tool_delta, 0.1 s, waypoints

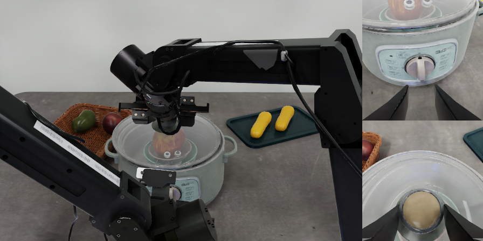R -31 388 675, 2 69 72, 100 3 -6, 46. L -26 481 508, 10 44 89, 99 3 -12, 25. Camera 581, 0 50 86, 100 0 0

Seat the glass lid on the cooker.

R492508503495499497454 L501500500501500500499
